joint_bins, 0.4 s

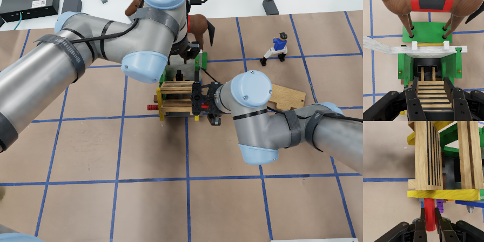R joints 103 -75 121 -160 -82 285, 528 -78 101, 34 23 -91, 94 -4 34, 18. L joints -111 -115 -82 -58 95 -18, 633 15 215, 26 -1 -96, -4 -100 0, 45. Camera 175 -20 791, 40 4 -91, -2 -100 -5

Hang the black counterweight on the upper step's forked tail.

127 128 124 132 128 127 0 128 128 129 128 128 128 131
